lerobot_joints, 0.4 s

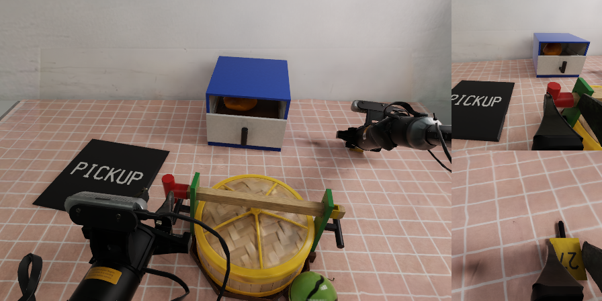R joints -1 133 -95 -34 14 42, 594 -349 21, 67 -17 -72, -24 -97 0, 35. L joints -66 79 -17 -65 -65 30, 274 134 175, 97 -16 -16, -16 -99 0, 35. Camera 15 33 510, 74 -1 -67, -1 -100 1
{"right_j1.pos": -1.4, "right_j2.pos": 133.3, "right_j3.pos": -94.6, "right_j4.pos": -33.9, "right_j5.pos": 14.4, "right_j6.pos": 42.4, "right_grip.pos": 35, "left_j1.pos": -65.7, "left_j2.pos": 79.0, "left_j3.pos": -17.3, "left_j4.pos": -64.9, "left_j5.pos": -65.2, "left_j6.pos": 29.9, "left_grip.pos": 36}

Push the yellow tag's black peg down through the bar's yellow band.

{"right_j1.pos": -1.4, "right_j2.pos": 129.6, "right_j3.pos": -96.2, "right_j4.pos": -26.8, "right_j5.pos": 18.3, "right_j6.pos": 35.2, "right_grip.pos": 24, "left_j1.pos": -65.7, "left_j2.pos": 79.0, "left_j3.pos": -17.3, "left_j4.pos": -64.9, "left_j5.pos": -65.2, "left_j6.pos": 29.9, "left_grip.pos": 36}
